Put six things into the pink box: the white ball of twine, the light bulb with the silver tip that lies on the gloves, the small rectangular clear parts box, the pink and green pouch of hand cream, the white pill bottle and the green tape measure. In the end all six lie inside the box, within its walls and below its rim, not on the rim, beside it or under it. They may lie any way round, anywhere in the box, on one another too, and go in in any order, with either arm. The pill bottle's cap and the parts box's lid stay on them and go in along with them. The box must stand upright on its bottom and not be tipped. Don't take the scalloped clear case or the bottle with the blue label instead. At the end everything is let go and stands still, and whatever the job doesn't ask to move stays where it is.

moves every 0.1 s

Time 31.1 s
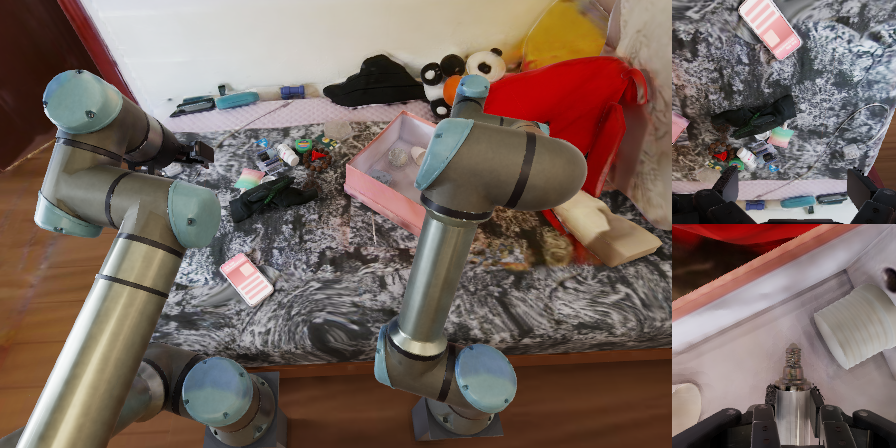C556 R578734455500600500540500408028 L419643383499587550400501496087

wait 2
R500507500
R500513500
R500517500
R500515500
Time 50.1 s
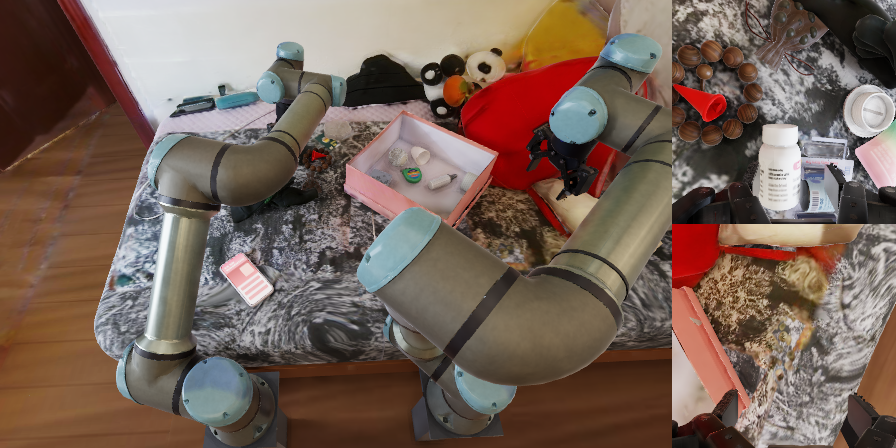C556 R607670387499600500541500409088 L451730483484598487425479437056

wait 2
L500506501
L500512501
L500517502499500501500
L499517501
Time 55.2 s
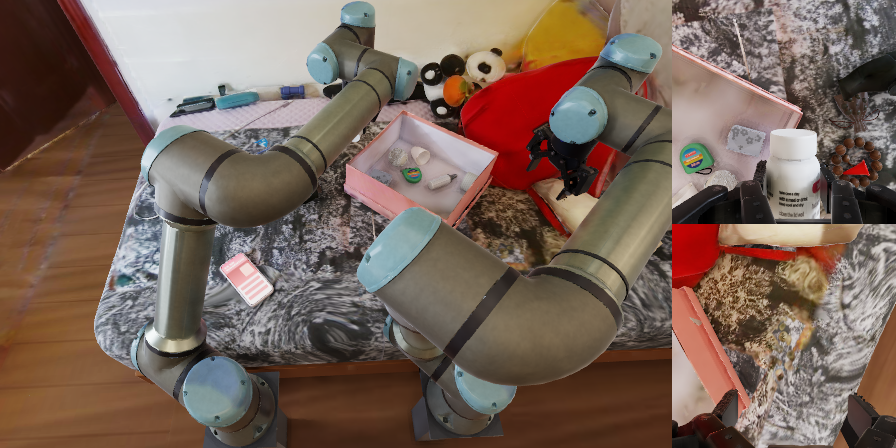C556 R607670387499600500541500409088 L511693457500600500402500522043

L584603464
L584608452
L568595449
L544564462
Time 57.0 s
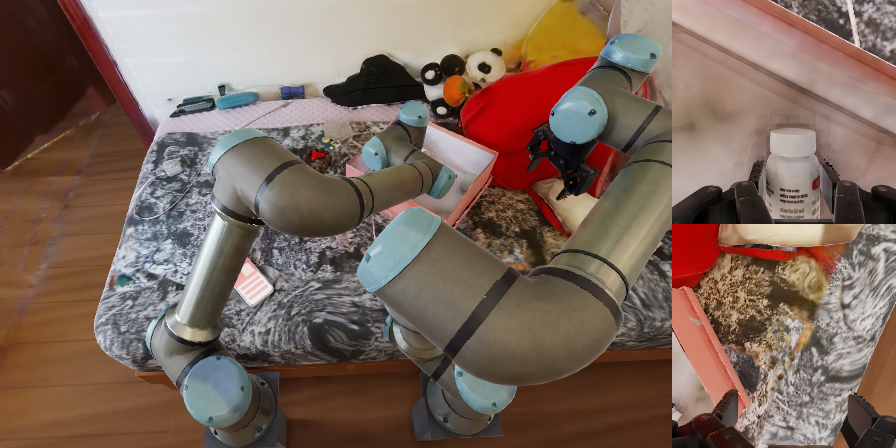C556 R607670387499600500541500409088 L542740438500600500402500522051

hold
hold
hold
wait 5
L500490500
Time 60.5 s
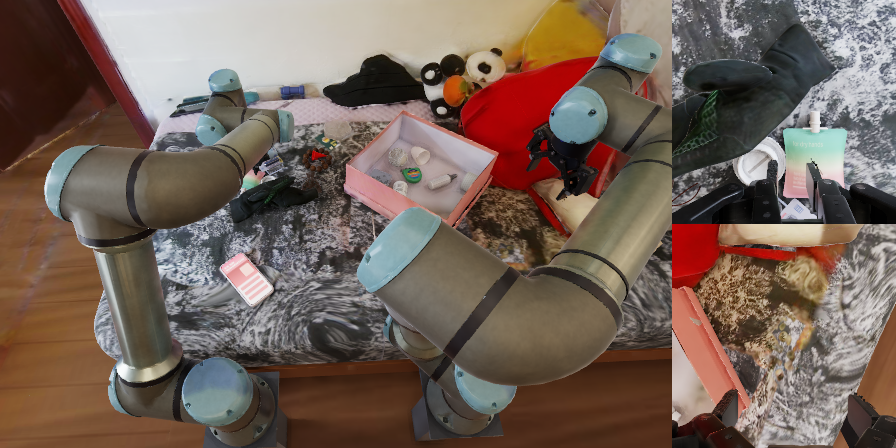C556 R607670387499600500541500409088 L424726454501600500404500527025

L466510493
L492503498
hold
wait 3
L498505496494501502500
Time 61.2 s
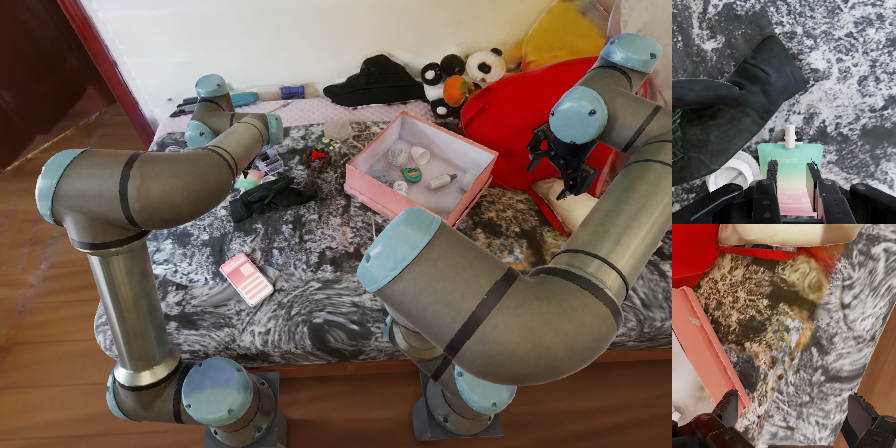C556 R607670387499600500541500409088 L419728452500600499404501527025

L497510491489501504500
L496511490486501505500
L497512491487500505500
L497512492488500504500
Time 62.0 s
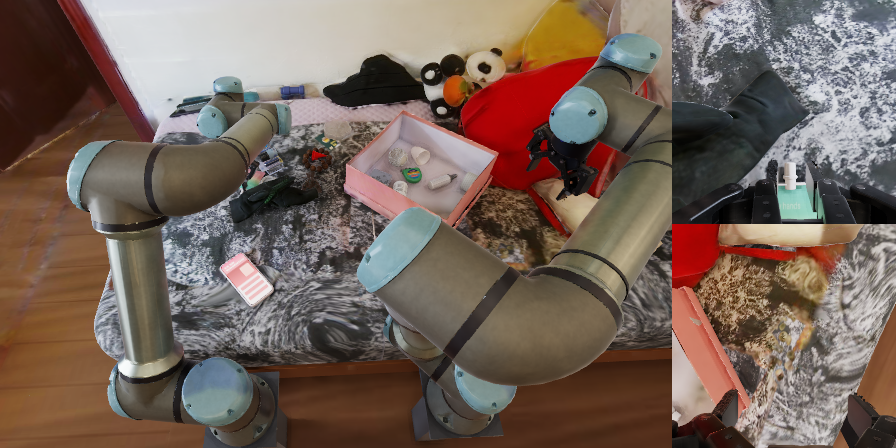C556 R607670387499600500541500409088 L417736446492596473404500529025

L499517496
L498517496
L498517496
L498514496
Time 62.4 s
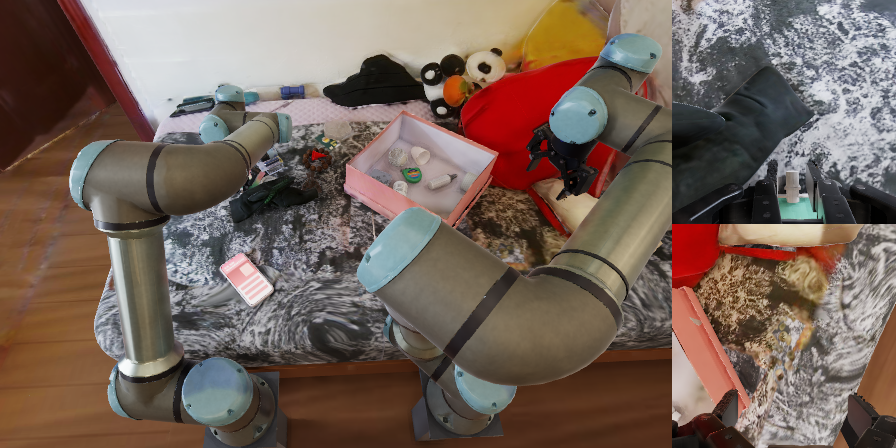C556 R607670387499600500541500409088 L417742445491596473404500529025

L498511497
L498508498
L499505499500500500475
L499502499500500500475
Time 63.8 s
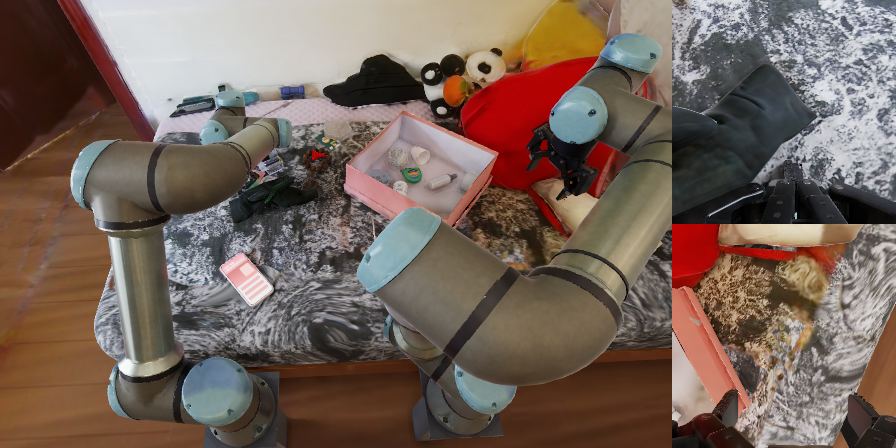C556 R607670387499600500541500409088 L416744444492596473404500529000

L499482503
L499466504
L499457505
L499468504
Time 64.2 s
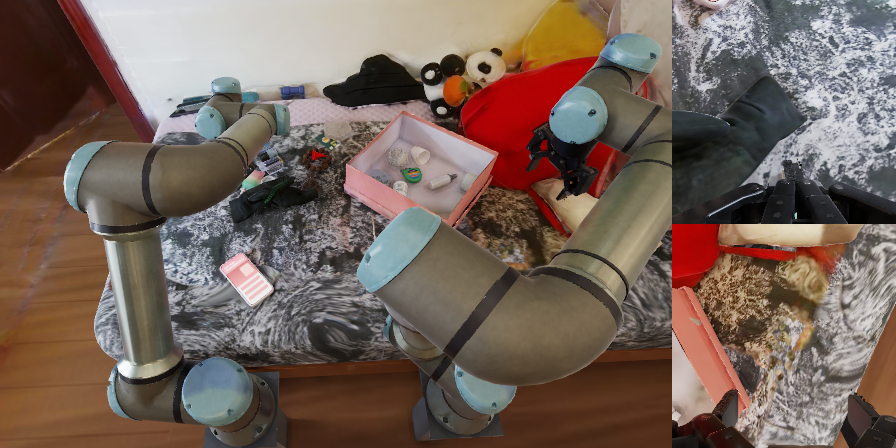C556 R607670387499600500541500409088 L416733445492596473404500529000

L499486502
hold
hold
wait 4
L500500501501500500540
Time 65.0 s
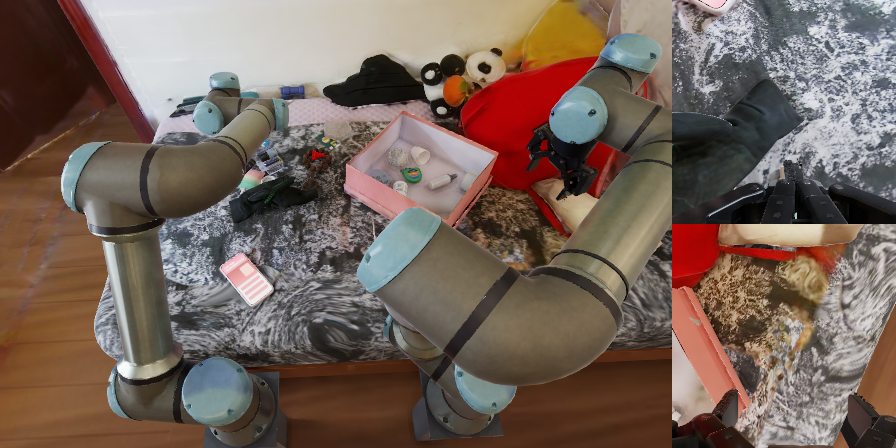C556 R607670387499600500541500409088 L416731446491596473404500529001

L500500502501500499540
L500501503501500499540
L500501503501500499540
L501502503502500500540
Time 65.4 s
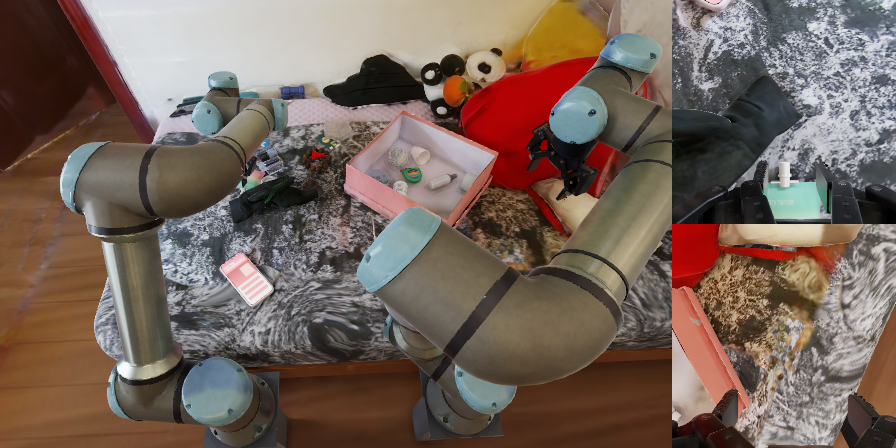C556 R607670387499600500541500409088 L415731447492597475404500529049

L501502503502500500540
L500501503502499499532
L500500503501500499519
L500501503501500499505
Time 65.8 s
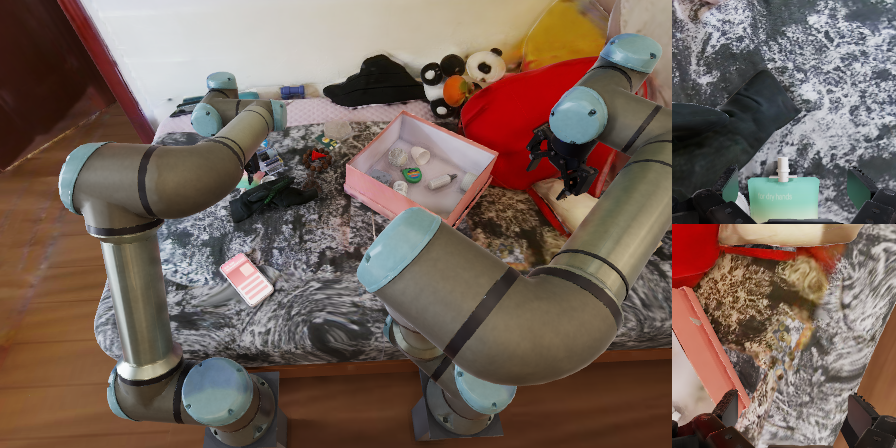C556 R607670387499600500541500409088 L415732448493597477404500528088

L501501502501500500500
L501501503502500500500
L501501502
L500501503502500499500
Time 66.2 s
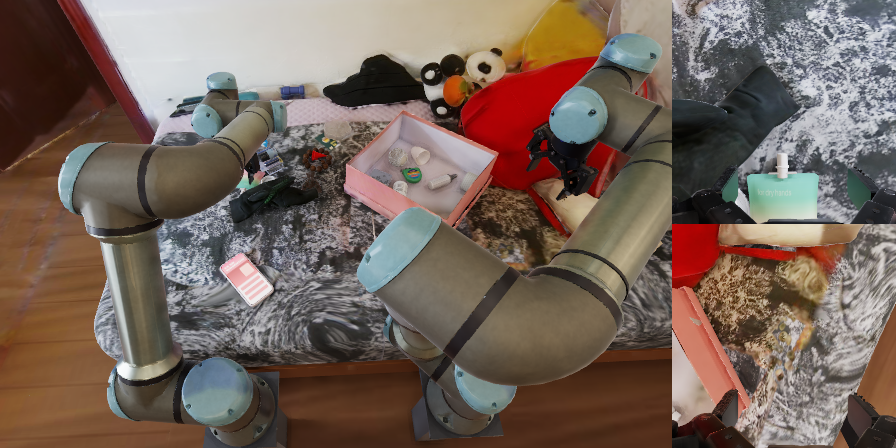C556 R607670387499600500541500409088 L415732449493598479404499529088

L500501503
L500501503502500499500
L501500503
L501501503502500499500
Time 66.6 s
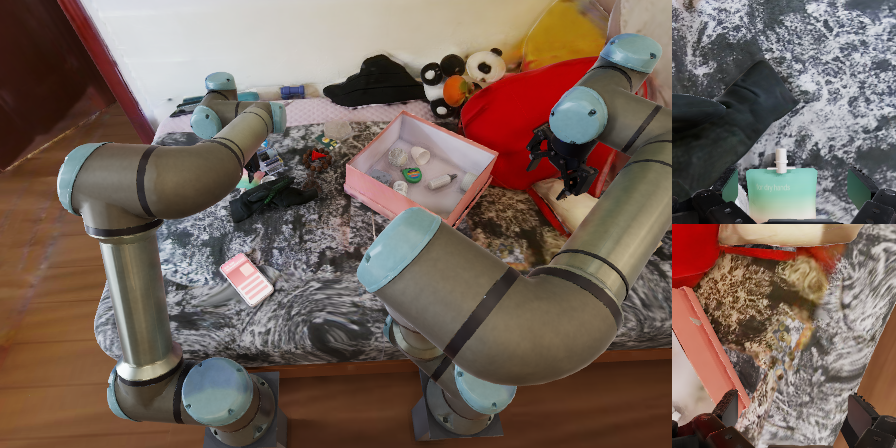C556 R607670387499600500541500409088 L415732450494598481404500529088

L500501503
L500502503502500499500
L500501503
L501502502
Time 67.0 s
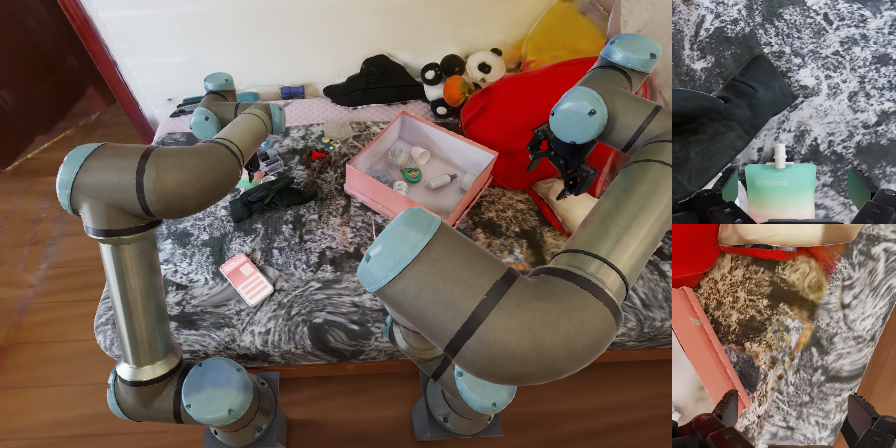C556 R607670387499600500541500409088 L415732451495598483404500529088

L500501502501500500500
L500502503502500499500
L500503503
L500502502
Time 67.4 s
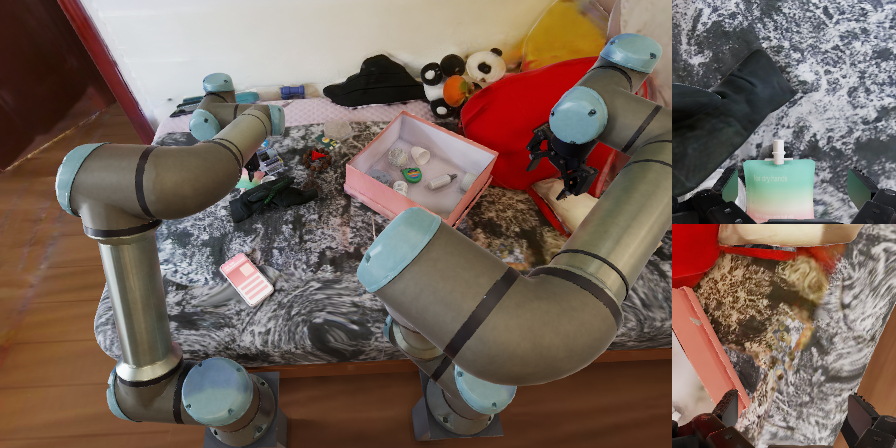C556 R607670387499600500541500409088 L415733452495599485404500529088

L500501502501500500500
L500502503
L500502503502499499500
L500502502
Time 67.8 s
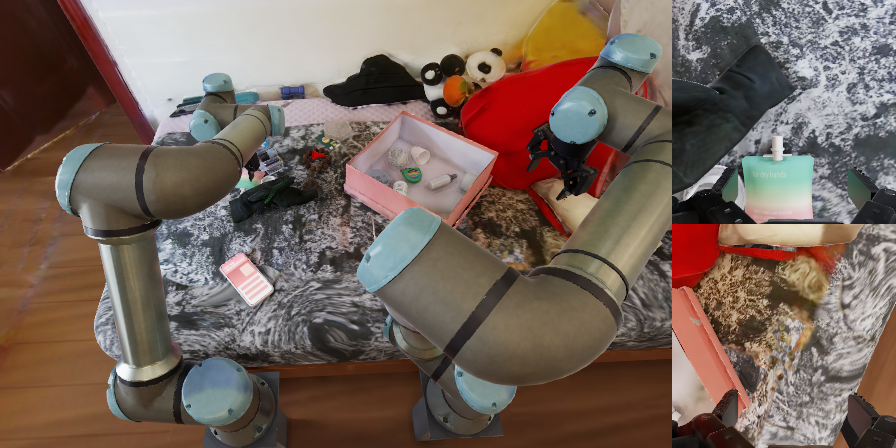C556 R607670387499600500541500409088 L415733453496599487404500528088

L500503502
L500502502501500500500
L500502503
L500502503502500500500
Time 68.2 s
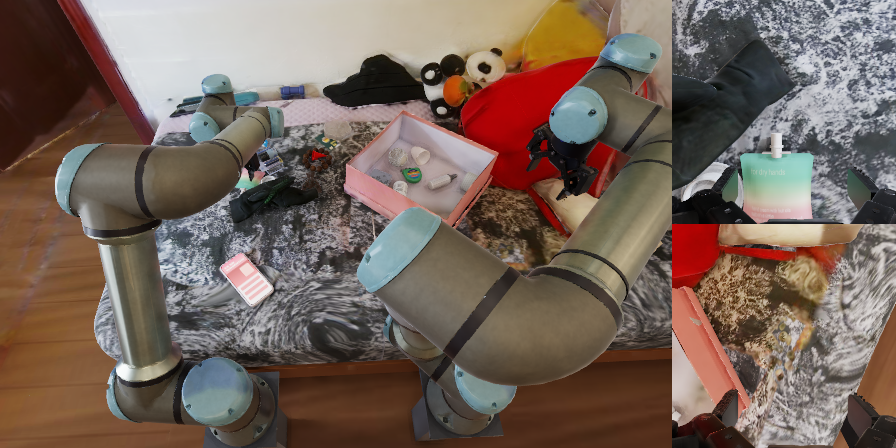C556 R607670387499600500541500409088 L415733454496599488404500528088

L500502503
L500503502502500499500
L500502502
L500502502
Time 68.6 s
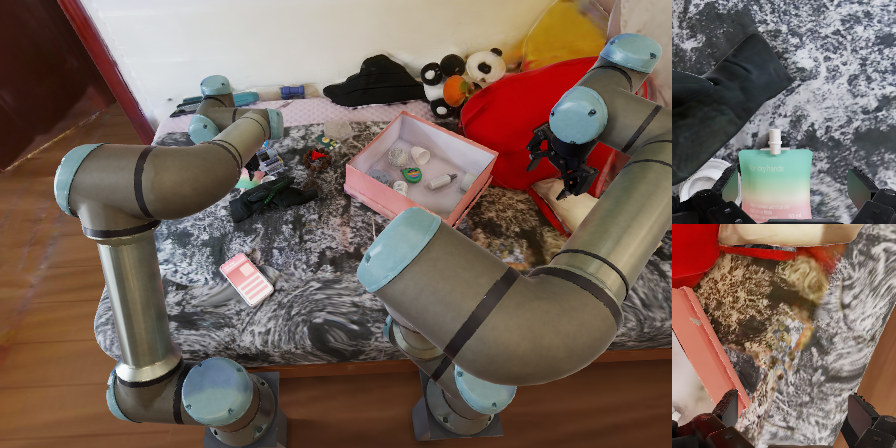C556 R607670387499600500541500409088 L415734454497599490404500528088

L500501503501500500500
L500502503
L500503502501500499500
L501503502
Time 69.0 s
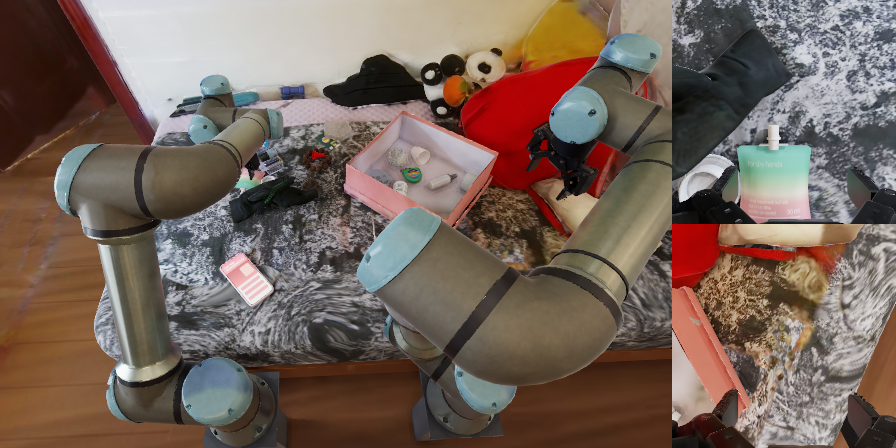C556 R607670387499600500541500409088 L415734456498600492404500528088

L501503502501500499500
L500503502
L500503502501500500500
L500503502
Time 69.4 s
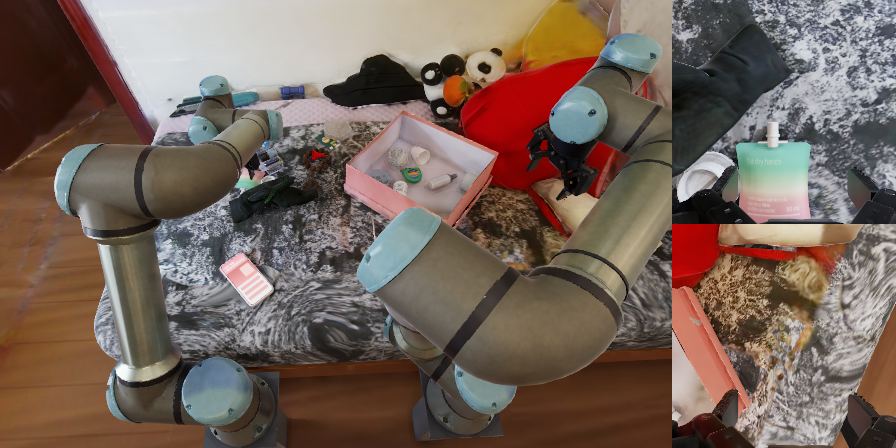C556 R607670387499600500541500409088 L415734456498600493404500528088

L501504502501500500500
L500504502501500499500
L500503502
L500503502501500499500
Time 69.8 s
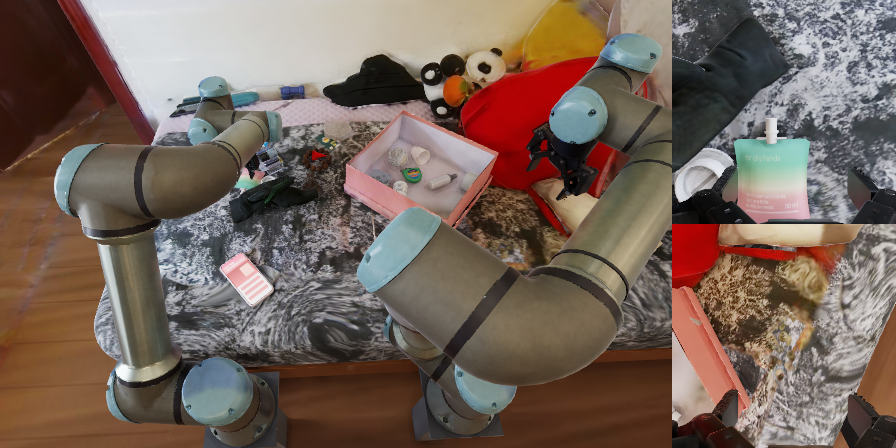C556 R607670387499600500541500409088 L415735457499600495404500528088

L501504501
L501504502
L500504502501500500500
L500504502
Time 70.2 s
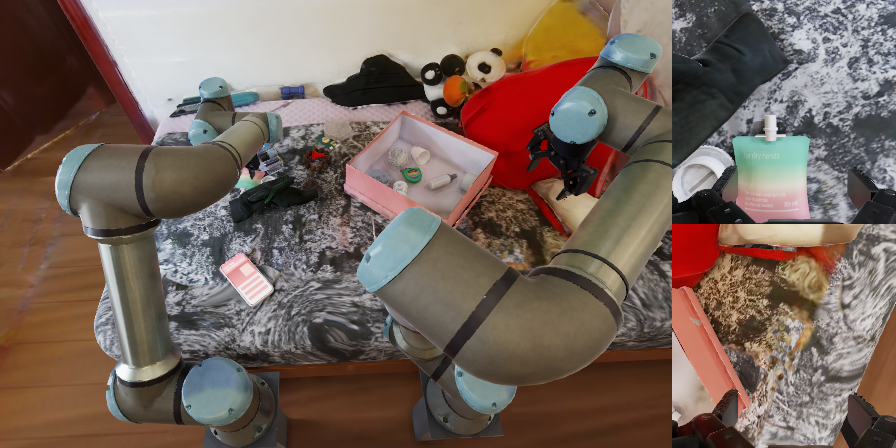C556 R607670387499600500541500409088 L415736458499600496404500528088

L500503502
L500502502501500499500
L500503502
L501504502
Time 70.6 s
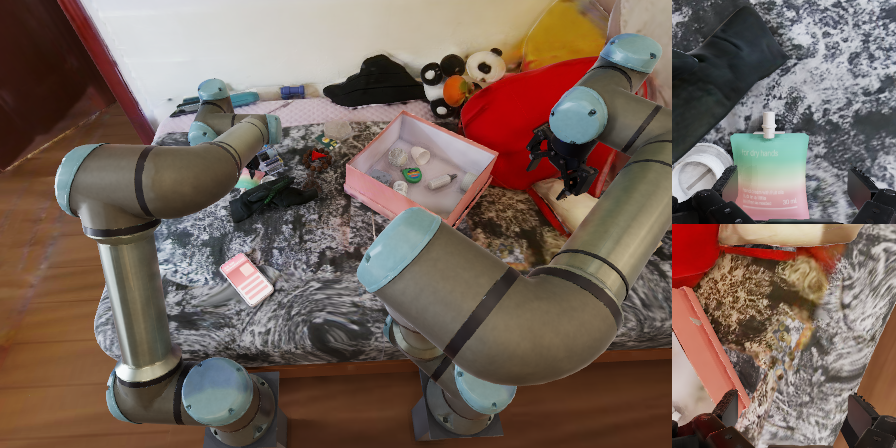C556 R607670387499600500541500409088 L415737459499600497404500528088

L501503502501500500500
L501503502
L500503502
L500503502501500499500
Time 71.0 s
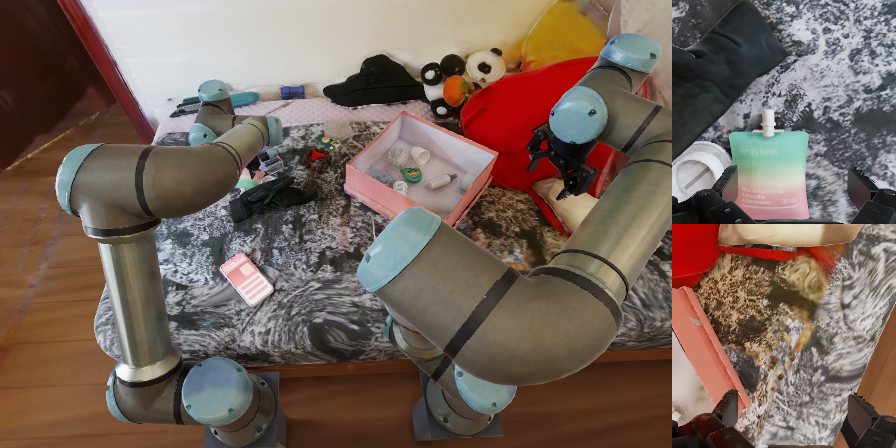C556 R607670387499600500541500409088 L415737459500600498404500528088

L500503503
L501504502
L501503502501500500500
L501503501
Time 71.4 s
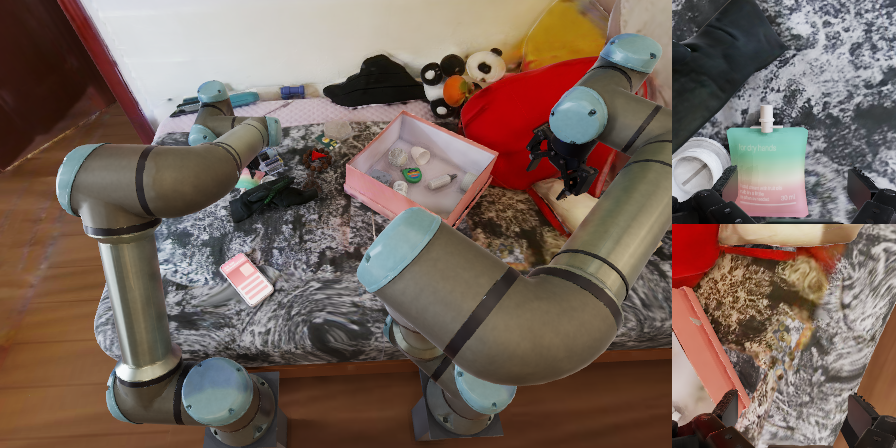C556 R607670387499600500541500409088 L415738460500600500404500528088

L500503501
L500503501
L500503501
L500504501
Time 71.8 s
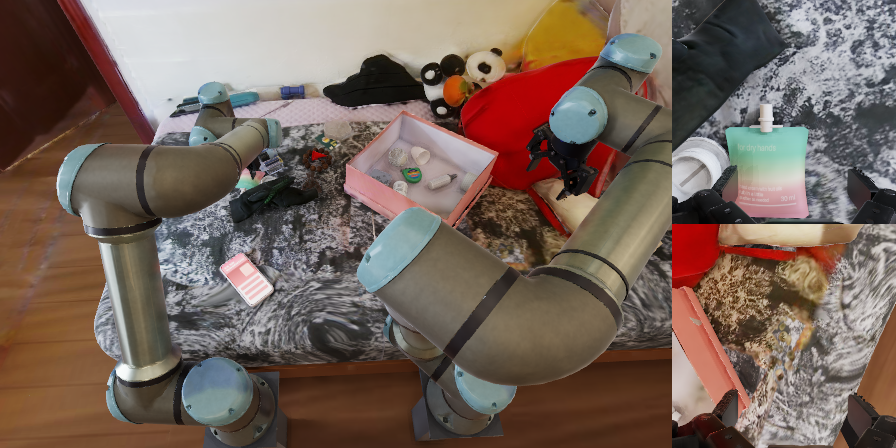C556 R607670387499600500541500409088 L415739460500600500404500528088

L500504501
L500504502
L501504502
L501504502
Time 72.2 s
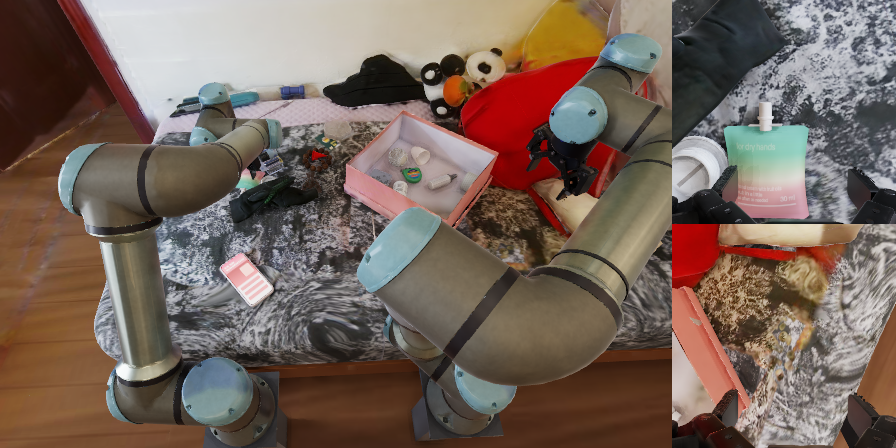C556 R607670387499600500541500409088 L415739461500600500404500528088

L500504501
L500504501
L500504502
L501504502
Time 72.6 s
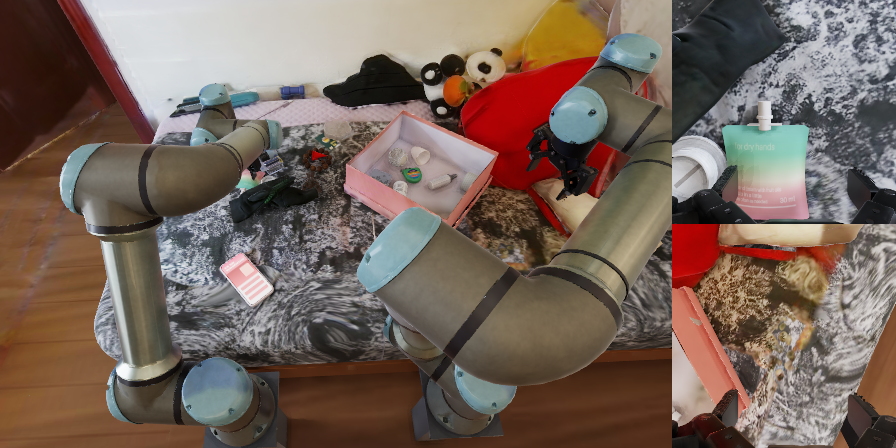C556 R607670387499600500541500409088 L415741461500600500404500528088

L501504502
L500503501
L500503501
L500503501
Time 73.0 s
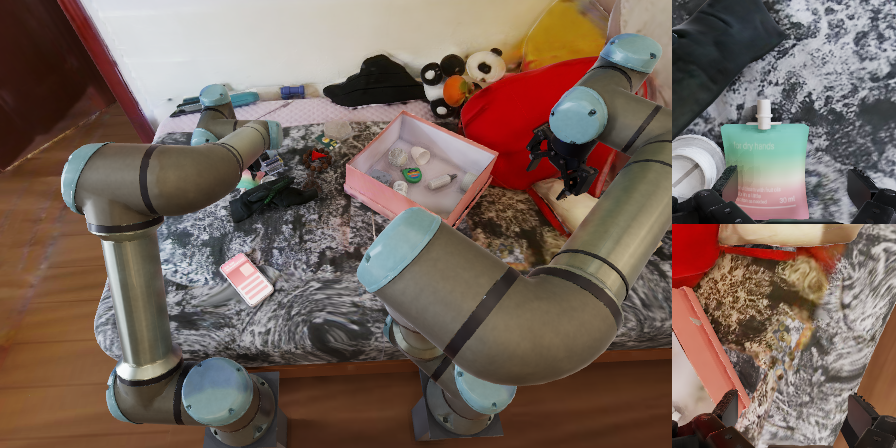C556 R607670387499600500541500409088 L415741462500600500404500528088

L500504501
L500505500
L500504500
L500504500
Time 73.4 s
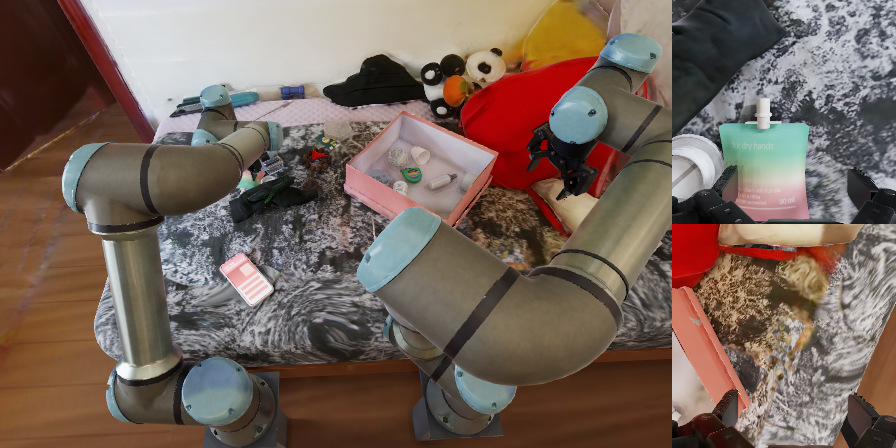C556 R607670387499600500541500409088 L415742462500600501404500528088

L500505500
L500504500
L500504500
L500504499
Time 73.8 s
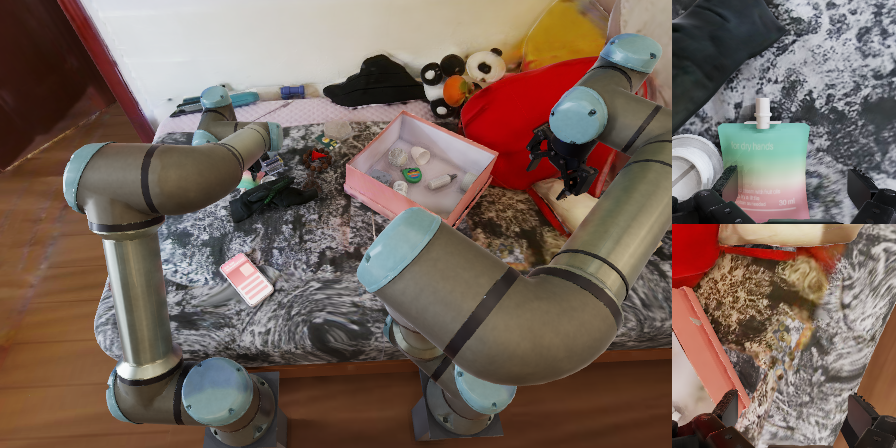C556 R607670387499600500541500409088 L415743462500600501404500528088

L500505499
L500505499
L500505499
L500504499
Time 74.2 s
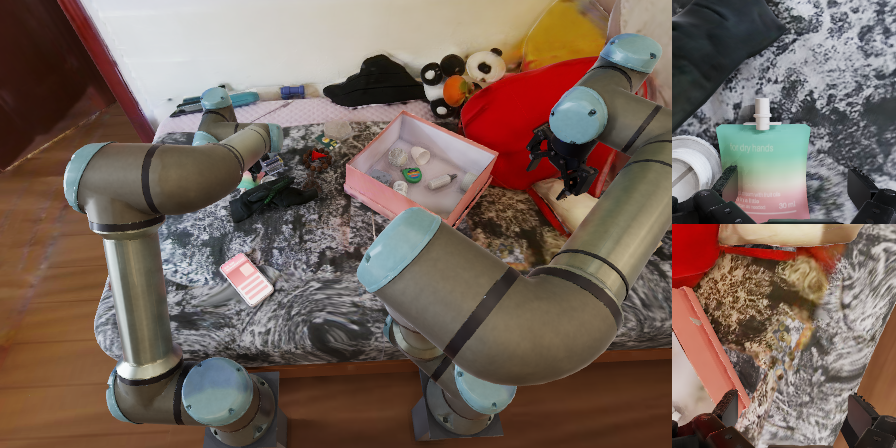C556 R607670387499600500541500409088 L415744462500600501404500528088

L500504499
L500505500
L500505500
L500505500
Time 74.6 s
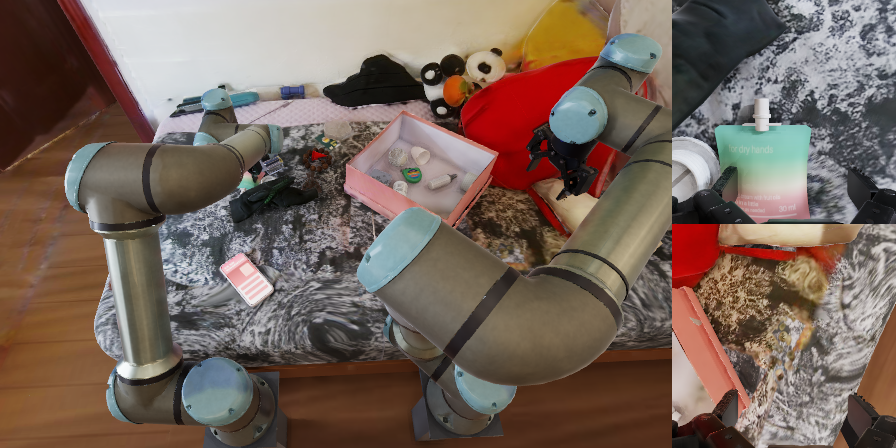C556 R607670387499600500541500409088 L415745462500600500404500528088

L500504500
L500504499
L500503499
L500503499
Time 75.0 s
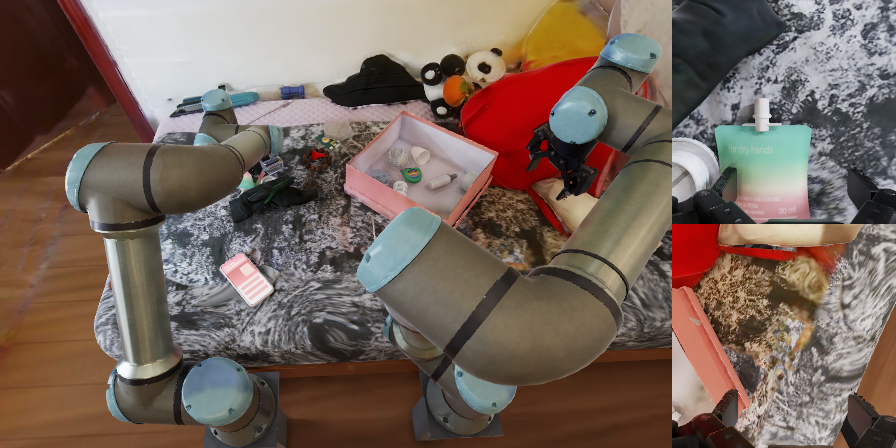C556 R607670387499600500541500409088 L415745462500600500404500528088

L500502500
L500502500
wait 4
L499501500
L496501501
L494500502
